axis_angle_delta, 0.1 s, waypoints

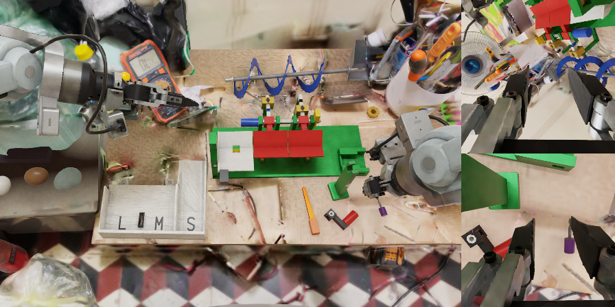R 405 -243 59, 22 4 -97, 22 -98 1, 31. L 504 130 231, 12 -87 -49, 50 48 -72, 35. Camera 103 46 844, 44 1 -90, 1 -100 -1

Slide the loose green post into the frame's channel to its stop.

right position: -1.4 3.5 0.6; rotation: 0.25 -0.97 0.03 22.0; gripper: 3.2
left position: 0.0 0.0 0.0; rotation: -0.97 -0.25 0.06 0.2; gripper: 3.6
